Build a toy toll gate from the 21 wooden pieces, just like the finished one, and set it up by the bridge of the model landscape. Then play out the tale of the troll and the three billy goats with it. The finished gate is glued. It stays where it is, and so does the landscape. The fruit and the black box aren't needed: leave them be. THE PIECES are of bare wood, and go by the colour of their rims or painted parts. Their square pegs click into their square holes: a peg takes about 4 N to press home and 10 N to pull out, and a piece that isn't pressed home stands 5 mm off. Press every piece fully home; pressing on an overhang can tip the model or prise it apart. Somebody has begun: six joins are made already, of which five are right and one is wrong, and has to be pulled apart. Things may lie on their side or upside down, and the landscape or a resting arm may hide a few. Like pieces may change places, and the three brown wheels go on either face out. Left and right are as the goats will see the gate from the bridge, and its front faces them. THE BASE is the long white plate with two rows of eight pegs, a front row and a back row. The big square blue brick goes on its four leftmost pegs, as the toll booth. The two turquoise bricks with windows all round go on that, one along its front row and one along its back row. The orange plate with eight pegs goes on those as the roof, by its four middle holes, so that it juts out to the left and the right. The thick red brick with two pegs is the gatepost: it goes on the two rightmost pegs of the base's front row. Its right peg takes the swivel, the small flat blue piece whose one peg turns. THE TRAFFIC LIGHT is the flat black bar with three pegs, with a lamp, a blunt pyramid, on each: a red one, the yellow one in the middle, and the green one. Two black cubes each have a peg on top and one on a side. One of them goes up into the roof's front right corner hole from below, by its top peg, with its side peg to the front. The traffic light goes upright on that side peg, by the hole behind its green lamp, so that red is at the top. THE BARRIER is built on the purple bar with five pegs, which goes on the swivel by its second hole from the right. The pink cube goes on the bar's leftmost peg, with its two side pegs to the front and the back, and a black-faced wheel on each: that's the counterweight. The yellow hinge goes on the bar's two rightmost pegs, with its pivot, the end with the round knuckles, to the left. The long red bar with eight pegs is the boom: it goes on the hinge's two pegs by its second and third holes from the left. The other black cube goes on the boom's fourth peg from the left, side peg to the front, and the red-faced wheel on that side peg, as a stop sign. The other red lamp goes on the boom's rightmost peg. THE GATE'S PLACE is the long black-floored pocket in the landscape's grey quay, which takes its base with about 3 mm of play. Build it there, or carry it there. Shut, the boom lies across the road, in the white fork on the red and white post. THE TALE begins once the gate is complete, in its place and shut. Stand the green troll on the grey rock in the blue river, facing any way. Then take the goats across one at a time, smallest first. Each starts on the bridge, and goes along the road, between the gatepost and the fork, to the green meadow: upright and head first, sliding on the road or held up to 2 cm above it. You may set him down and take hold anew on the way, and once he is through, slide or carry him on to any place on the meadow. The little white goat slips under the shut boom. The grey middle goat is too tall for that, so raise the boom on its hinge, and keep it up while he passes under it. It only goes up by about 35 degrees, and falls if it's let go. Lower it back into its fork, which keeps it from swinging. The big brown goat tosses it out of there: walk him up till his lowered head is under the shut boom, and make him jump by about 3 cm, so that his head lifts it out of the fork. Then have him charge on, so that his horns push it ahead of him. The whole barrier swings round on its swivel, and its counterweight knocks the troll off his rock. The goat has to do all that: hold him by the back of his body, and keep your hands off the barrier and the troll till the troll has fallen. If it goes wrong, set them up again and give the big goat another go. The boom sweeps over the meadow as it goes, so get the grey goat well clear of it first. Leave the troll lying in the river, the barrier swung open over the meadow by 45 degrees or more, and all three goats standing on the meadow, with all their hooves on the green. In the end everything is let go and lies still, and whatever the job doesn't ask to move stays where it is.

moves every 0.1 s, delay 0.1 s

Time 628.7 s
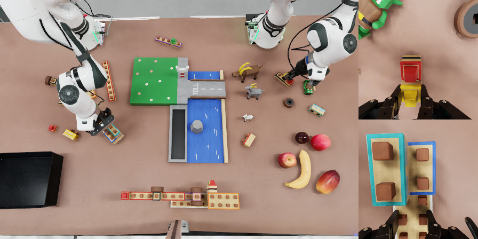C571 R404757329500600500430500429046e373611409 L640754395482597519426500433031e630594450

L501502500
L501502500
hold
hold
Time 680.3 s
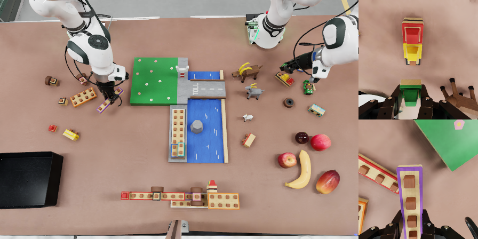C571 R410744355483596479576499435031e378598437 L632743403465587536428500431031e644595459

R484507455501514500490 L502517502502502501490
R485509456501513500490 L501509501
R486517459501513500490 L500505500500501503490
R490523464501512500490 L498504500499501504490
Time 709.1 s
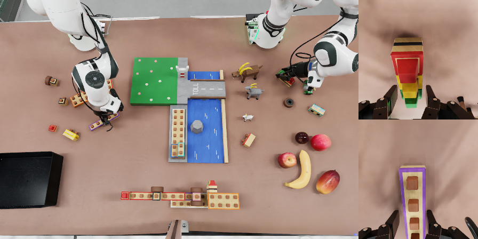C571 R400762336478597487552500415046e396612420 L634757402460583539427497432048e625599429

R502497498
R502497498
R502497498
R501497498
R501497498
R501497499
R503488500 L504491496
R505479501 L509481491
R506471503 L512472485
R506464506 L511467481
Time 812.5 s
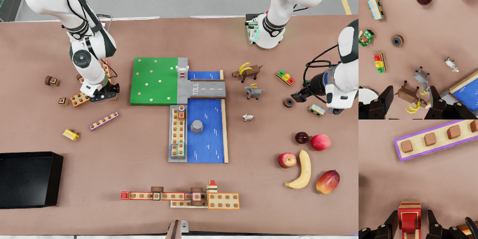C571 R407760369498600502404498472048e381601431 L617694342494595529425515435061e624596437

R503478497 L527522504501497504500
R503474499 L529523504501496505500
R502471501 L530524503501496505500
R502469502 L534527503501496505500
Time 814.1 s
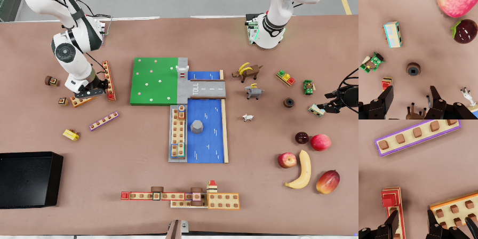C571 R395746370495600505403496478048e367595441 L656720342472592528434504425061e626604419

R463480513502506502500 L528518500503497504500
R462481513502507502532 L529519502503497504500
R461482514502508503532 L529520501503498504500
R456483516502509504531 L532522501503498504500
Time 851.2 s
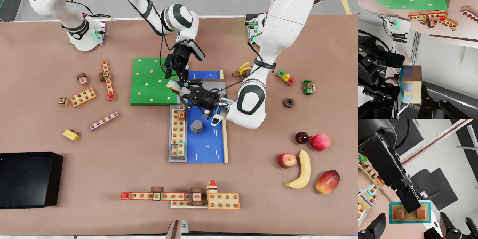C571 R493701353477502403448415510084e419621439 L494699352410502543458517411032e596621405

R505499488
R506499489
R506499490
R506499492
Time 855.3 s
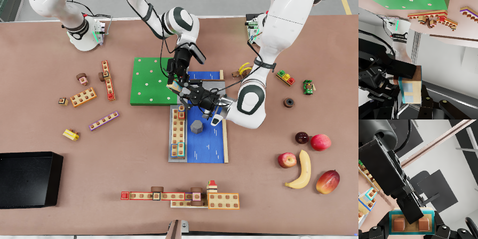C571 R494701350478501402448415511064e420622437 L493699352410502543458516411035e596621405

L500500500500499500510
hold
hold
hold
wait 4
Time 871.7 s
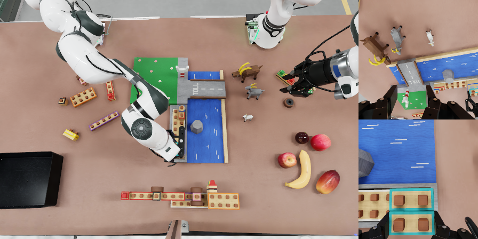C571 R494747294526596499499500400064e403669389 L596682344457588521470508405049e629594446

R499500501500500500516
R499500501500500500511
R499495500
R499490499
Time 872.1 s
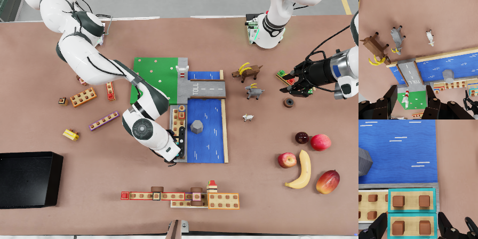C571 R494750295526597499499500400080e403670389 L596682344457588521470508405049e629594446

R498490499
R498490500
R498492500
R499496502
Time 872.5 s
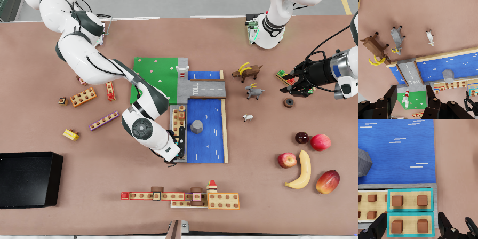C571 R494748294526596498499499400080e403669389 L596682344457588521470508405049e629594446

R499499504
R497494505
R495487505
R493479504
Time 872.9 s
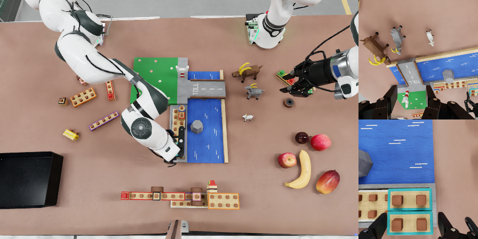C571 R493747294527596498499499400080e402667389 L596682344457588521470508405049e629594446

R491474503
R487475506502501501500
R483477509502502501500
R473482515504507501500
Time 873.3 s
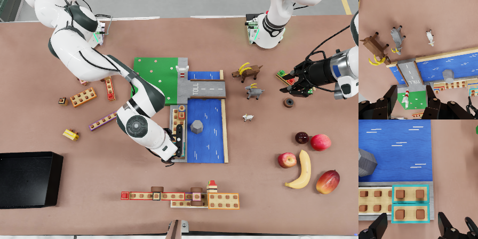C571 R491740294527596498499499400080e399661388 L596682344457588521470508405049e629594446

R465485520505512501500
R470489517504511500500
R466492520504514501500
R464494522504516501500
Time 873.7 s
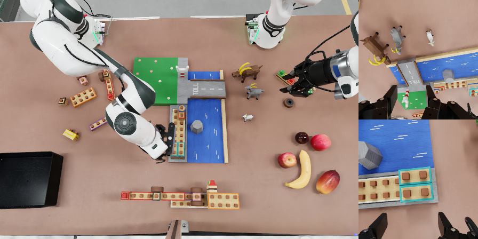C571 R482736297526597501490504401080e390649387 L596682344457588521470508405049e629594446

R468496522504516500500
R465496523504518500509
R463495524505519500509
R469495520504517500509
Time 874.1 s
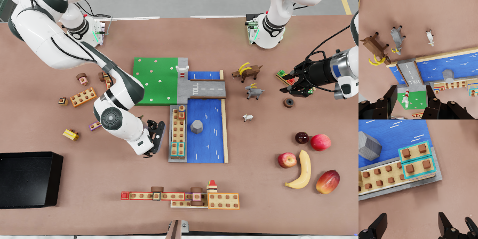C571 R471736302525597502474509404085e381637390 L596682344457588521470508405049e629594446

R468494520504518500500e484463520
R468494520504520500500e487464523
R475494515502517500500
R472494515502518501500
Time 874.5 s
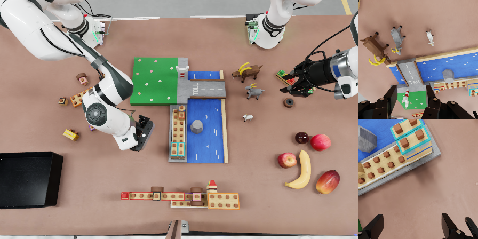C571 R460736309526597505457516411089e375628394 L596682344457588521470508405049e629594446

R470494516502520501500
R478494511501516501500
R474494511502518501500
R472493512503520501500
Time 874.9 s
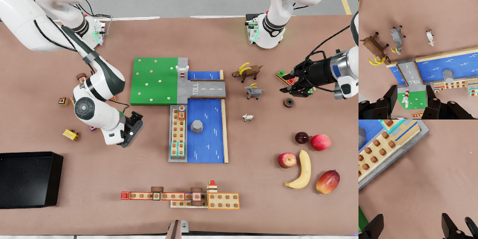C571 R450737314525597506441520421089e371621399 L596682344457588521470508405049e629594446

R481493508501516500500
R478493509501517500500
R476493511502519500500
R471493513503523501500
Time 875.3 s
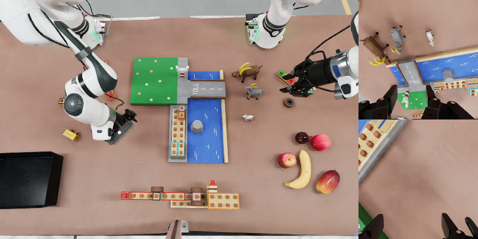C571 R440737319525597507428523435089e368616403 L596682344457588521470508405049e629594446

R466492514504524502500
R465492514504525502500
R466491514504525502500
R467491514503525502500e502480529
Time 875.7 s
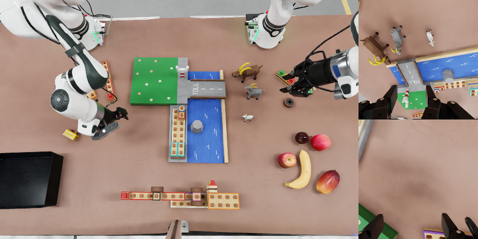C571 R428738325524597509414526457089e366610409 L596682344457588521470508405049e629594446

R467491514503525502500e503481529
R468491513503525503500
R469491513503525503500
R470491512503524503500
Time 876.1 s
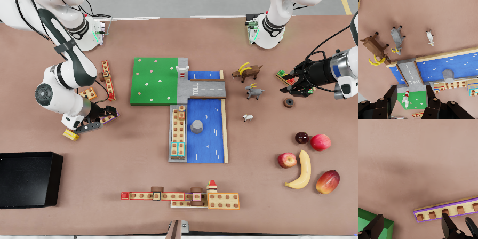C571 R414739332524596510405526483089e364606416 L596682344457588521470508405049e629594446

R470492512503524503500
R468492512503524503500
R467492511503524503500
R467492511503524503500
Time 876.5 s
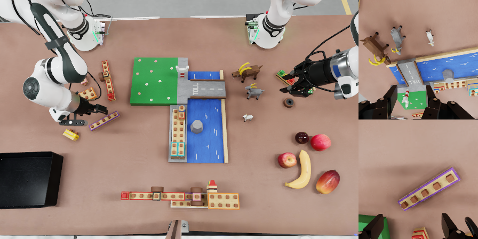C571 R402739338524596511403523511089e364602422 L596682344457588521470508405049e629594446

R467492511503524503500
R466491511504524503500
R466491511504524504500
R479490505502516503500
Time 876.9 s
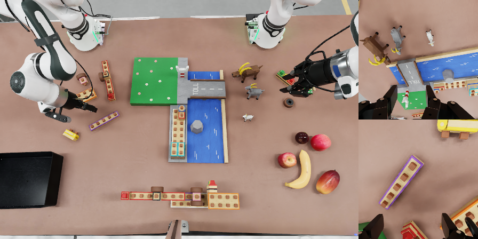C571 R388740345524596512409518537089e362599428 L596682344457588521470508405049e629594446

R479490505502516503500
R478490507502517502500
R483491504502514502500
R477491505502514502500
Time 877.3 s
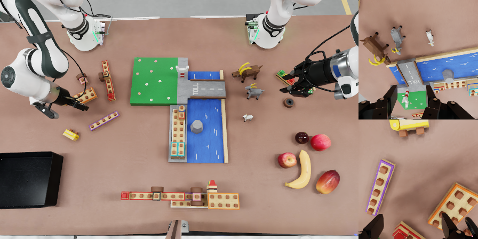C571 R379740350523597512418513555089e361598432 L596682344457588521470508405049e629594446

R474491506503516502500
R479491504502514502500
R475492506503514502500
R473493508503515502500
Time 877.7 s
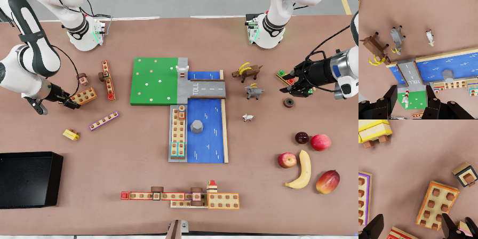C571 R369741355523597513428508569089e360597434 L596682344457588521470508405049e629594446

R476493506503514502500
R476497506502513503500
R479499504502511503500
R481500502502510503500
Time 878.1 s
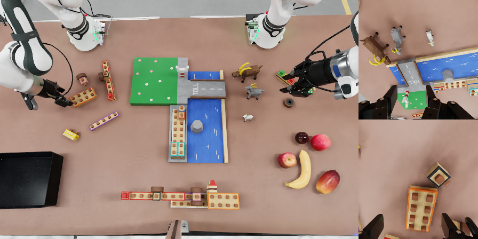C571 R360743360524596514440503580089e359596436 L596682344457588521470508405049e629594446

R485500498500507503500
R492502493499504503500
R498504490498502503500
R501506487498501503500
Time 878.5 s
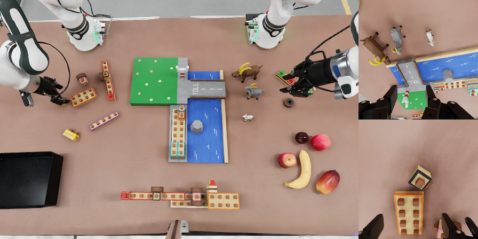C571 R355745365525596515448500586089e358596437 L596682344457588521470508405049e629594446

R503507485498501503500
R504508484498500502500
R505509482
R505510482498500502500
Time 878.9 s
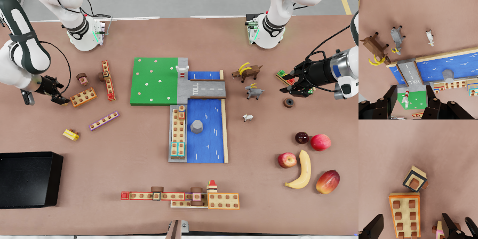C571 R355747367524596515451499587089e358596436 L596682344457588521470508405049e629594446

R506510481
R506508480
R507505479498498501500
R507503479497498501500
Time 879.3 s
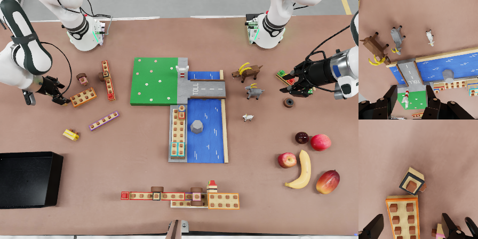C571 R354749367523596515452498588089e357597435 L596682344457588521470508405049e629594446

R507501478497498501500
R507501478497498501500
R507501478497498501500
R507501480
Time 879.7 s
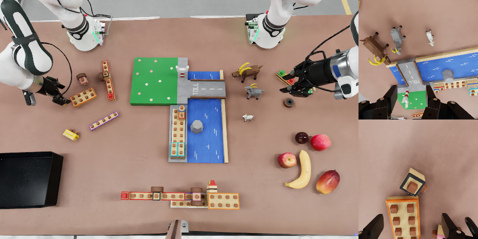C571 R355750366523596514452498588089e357597434 L596682344457588521470508405049e629594446

R505501484
R502501490
R499501496
R498500500
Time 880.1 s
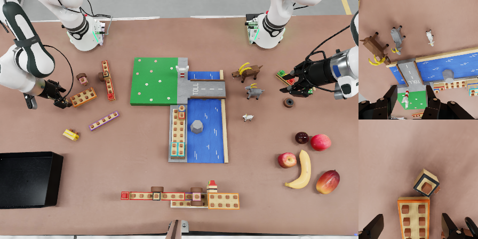C571 R357750362522597513451500587089e357598432 L596682344457588521470508405049e629594446

R498499502
R498498502
R498498502
R498498502
R498498502
R498498502
R498498502
R498498502
R498498502
R499498502
R499498502
